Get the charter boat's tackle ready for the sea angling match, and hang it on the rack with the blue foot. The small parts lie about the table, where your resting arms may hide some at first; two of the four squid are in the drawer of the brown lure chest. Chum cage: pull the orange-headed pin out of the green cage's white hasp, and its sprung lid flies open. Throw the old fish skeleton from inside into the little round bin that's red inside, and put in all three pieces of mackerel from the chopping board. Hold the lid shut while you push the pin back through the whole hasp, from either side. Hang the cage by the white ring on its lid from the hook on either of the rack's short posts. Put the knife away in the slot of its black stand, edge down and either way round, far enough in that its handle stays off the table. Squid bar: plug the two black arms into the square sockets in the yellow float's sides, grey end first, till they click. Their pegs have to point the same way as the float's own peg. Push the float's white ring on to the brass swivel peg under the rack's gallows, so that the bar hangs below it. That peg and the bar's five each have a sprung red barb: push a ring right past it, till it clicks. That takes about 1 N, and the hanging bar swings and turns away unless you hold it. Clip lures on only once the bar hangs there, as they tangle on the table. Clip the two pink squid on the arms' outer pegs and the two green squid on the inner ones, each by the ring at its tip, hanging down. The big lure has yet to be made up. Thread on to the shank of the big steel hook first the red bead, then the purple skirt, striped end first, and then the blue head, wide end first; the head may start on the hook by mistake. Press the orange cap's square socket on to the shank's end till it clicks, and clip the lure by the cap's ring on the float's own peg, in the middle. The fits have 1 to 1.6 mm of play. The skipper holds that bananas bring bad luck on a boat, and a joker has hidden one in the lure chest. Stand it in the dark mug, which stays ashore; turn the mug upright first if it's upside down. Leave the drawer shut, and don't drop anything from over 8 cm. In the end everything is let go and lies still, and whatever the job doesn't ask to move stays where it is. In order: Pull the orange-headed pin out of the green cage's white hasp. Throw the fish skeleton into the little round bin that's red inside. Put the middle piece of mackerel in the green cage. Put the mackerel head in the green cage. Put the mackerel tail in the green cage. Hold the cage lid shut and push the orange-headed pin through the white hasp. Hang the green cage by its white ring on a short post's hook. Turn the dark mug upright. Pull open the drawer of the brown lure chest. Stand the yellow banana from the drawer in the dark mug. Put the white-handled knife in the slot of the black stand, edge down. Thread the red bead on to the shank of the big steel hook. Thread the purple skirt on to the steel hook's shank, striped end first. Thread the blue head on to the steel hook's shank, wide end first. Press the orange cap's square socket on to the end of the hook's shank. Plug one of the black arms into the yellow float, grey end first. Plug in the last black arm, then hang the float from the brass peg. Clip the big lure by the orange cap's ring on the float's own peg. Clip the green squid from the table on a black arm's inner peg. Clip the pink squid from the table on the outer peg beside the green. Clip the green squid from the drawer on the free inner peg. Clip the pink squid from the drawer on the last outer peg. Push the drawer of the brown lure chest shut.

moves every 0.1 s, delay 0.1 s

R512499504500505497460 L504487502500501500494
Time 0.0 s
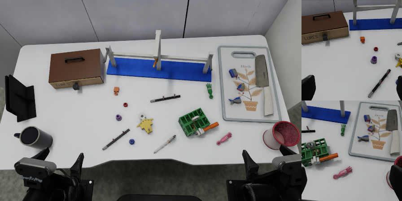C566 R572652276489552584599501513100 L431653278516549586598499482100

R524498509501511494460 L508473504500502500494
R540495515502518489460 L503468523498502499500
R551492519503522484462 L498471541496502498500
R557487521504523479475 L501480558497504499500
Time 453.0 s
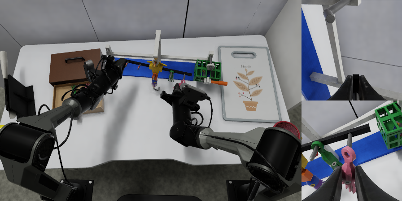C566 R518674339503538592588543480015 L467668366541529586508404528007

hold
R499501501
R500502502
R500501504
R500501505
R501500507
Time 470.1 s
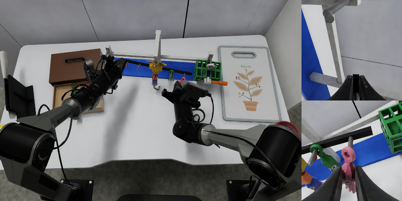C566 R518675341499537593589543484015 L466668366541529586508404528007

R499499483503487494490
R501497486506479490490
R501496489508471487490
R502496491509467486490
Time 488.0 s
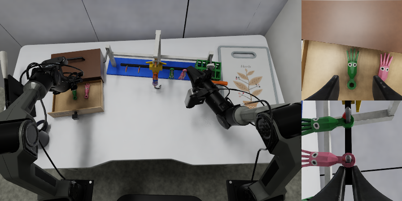C566 R529670355445506583508401513007 L409692350496594533597496523040

L497525480494504501500
L498517486494504502500
L499511490494504502500
L500507492494504502500
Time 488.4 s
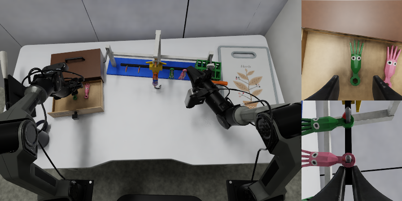C566 R529670355445506583508401513007 L409695347496594533597496524040

L500505494494504502500
L500503495494504502500
L500502495494504501500
L501503495493504501500
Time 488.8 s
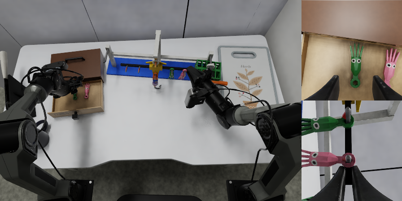C566 R529670355445506583508401513007 L408694349495594533597496524040

L501503494493505501500
L502503494493504501500
L503504494493504501500
L503506493493504501500
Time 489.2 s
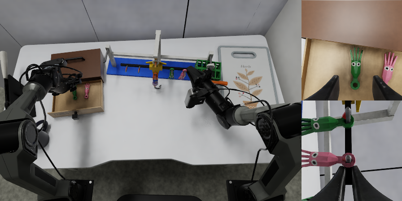C566 R529670355445506583508401513007 L408691350495594533597497524040

L503509492493505501500
L503510491493505501500
L503511491493505501500
L503511491493504501500
L503511491493504501500
L503511490493504501500
L503511490493505501500
L503511490493505501500
L503511490493505501500
L503511490493504501500
L503511490493504501500
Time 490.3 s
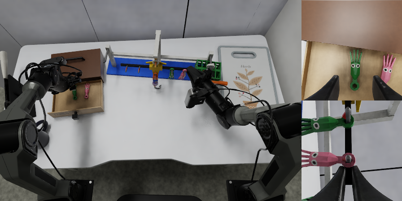C566 R529670355445506583508401513007 L408691350495594533597497524040

L502510492494504501500
L502509493495503501500
L502509493495503501500
L501508493495503501500
L501508493495503501500
L501508493495503501500
L501508493495503501500
L501508493495503501500
L501508493495503501500
L501508493495503501500
L501508494495503501500
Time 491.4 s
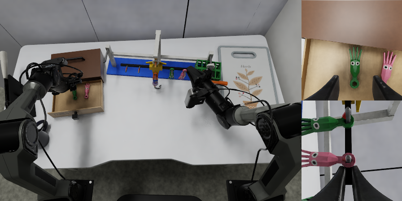C566 R529670355445506583508401513007 L408692350495595531597498523040

L501506495496503501500
L501504497498502500500
L501502498
L500502498
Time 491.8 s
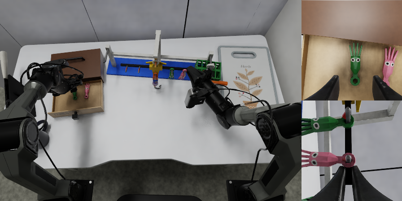C566 R529670355445506583508401513007 L409693349495596529598498522040

L500507499
L500511501
L500519502
L499524503
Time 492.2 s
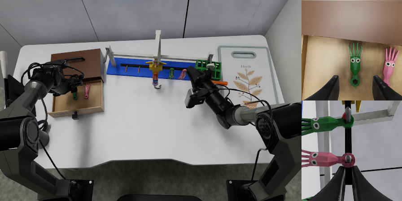C566 R529670355445506583508401513007 L409694349495596528598498521040

L499525503
L499524503
L499520502
L499517502
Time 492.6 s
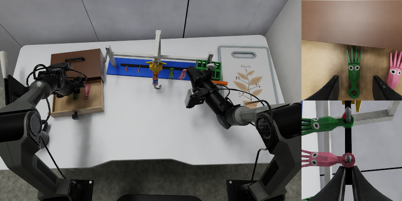C566 R529670355445506583508401513007 L409702351496596528598498521040

L498515501
L498514501
L499510500
L499506499
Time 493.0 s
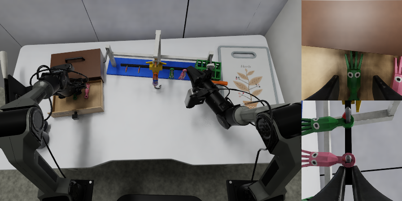C566 R529670355445506583508401513007 L409706352496596528598498521040

L499503498
L499503498
L499503498499500500460
L499503498499500501460
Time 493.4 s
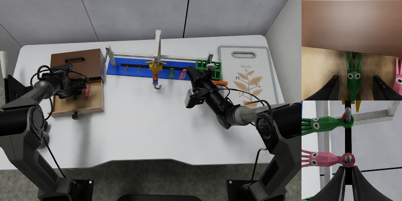C566 R529670355445506583508401513007 L409706352496596528598498521024

L499503498499500501476
L499503498499500500486
L499503498499501500486
L500503498499501500486
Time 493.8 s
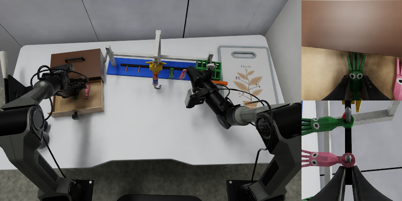C566 R529670355445506583508401513007 L408706352496596528598498521015

L499503498
L499503498
L499499498
L499496498
L499496498
L499497498
L499497499
L499497499
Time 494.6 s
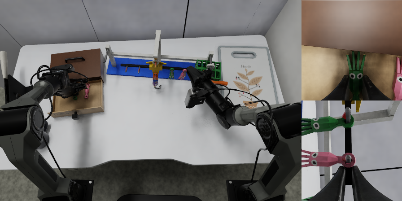C566 R529670355445506583508401513007 L408706351496596527598499520015

L499497499
L499497500
L499497500
L499497499
L499497499
L499497500
L499497500
L499497500
L499497500
L499497500
L499497500
L500497500
L500498500
hold
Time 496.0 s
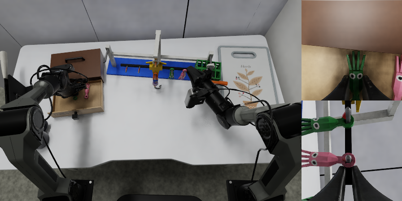C566 R529670355445506583508401513007 L409705351496596527598499520015

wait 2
L500491498
L501482495
L503471491500499499490
L504465489
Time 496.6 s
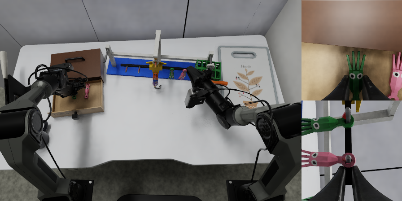C566 R529670355445506583508401513007 L409700350496596528598498520015

L513463489501492493490
L520463490503486487490
L534465493505476477490
L544466495506469470490
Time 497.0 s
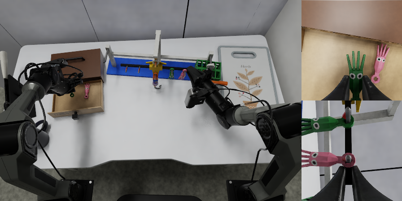C566 R529670355445506583508401513007 L413687347503595531593486533015

L550468496506464466490
L552470494506463465490
L552472494505462464490
L551472496506462464490
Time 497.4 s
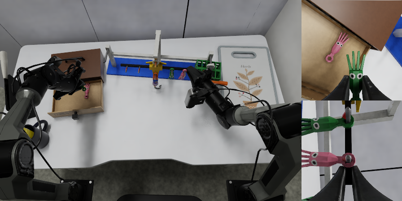C566 R529670355445506583508401513007 L430676346523587544561452563015

L550477498507461464490
L549482499507461464490
L547491499507461464490
L546497499507461464490
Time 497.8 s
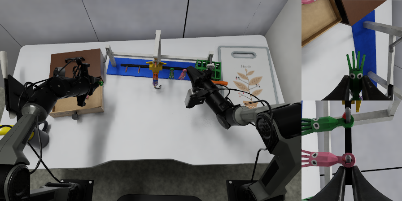C566 R529670355445506583508401513007 L447669344531571563507433573015

L544503499507460465490
L543506499508460465490
L542507499508460465490
L541509499507460465490
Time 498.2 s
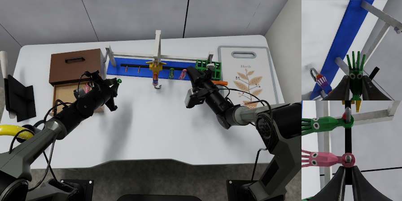C566 R529670355445506583508401513007 L462669343527556579457433561015

L537511500506462468490
L533512501505465471490
L521507509504476481490
L511504515503486489490
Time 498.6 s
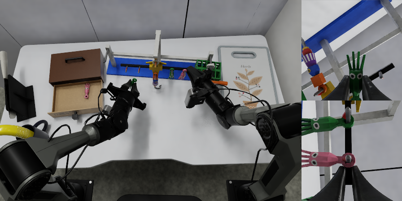C566 R529670355445506583508401513007 L476673343510544589418453532015

L503503512502494496490
L500504507501497499490
L498504503
L498503503
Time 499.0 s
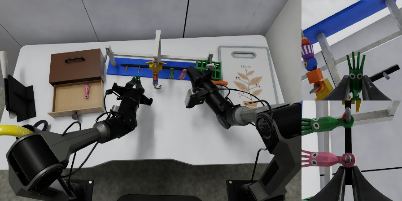C566 R529670355445506583508401513007 L478673345506542591412459525015

L498503503
L498503503
L498503502
L498504502
L498504502
L499504502
L499504502
L498503502
L498503502
L498503502
L499503502
L499503502
L499503502
L498503502
L498503502
L498504502
L498504502
L498503502
L498504502
L499503502
L498503502
L499504505
L499505507
L499505508
L500505508
L501504506
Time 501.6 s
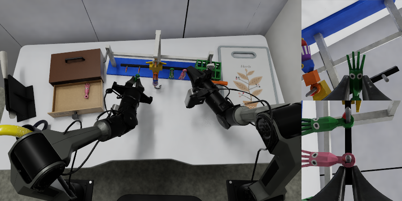C566 R529670355445506583508401513007 L477673347505542591412459523015

L501504504
L501504503
L501504502
L501504502
L501505502
L501505502
L501505502
L501504502
L502505501
L502505501
L502504501
L501504502
L501504502
L501505501
L502505501
L501505501
L501505501
L501505501
L501505501
L501505501
L501505501
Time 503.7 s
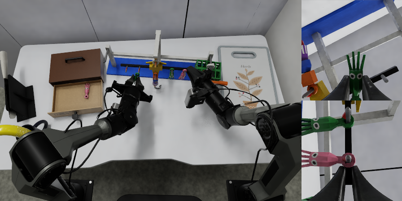C566 R529670355445506583508401513007 L477673348504541591412459523015

L501504501
L500502501
hold
hold
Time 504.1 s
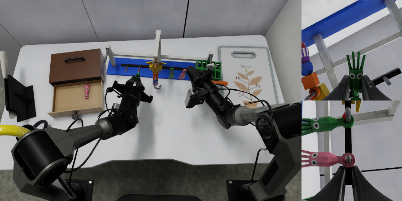C566 R529670355445506583508401513007 L478674348505542591412458524015

hold
L501500502
L501500503
L501500504
L501500505
L502501506
L502501507
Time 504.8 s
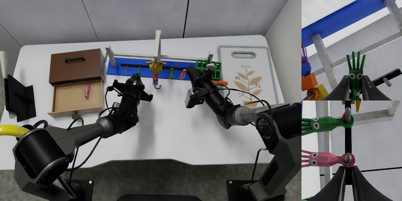C566 R529670355445506583508401513007 L478674350504542591412458523015

L502501508
L502500509
L502500507
L502501507
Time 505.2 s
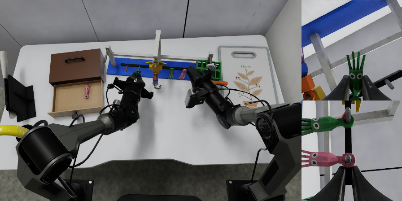C566 R529670355445506583508401513007 L478674353504542591412459523015

L502501508
L502501508
L502501508
L502501508
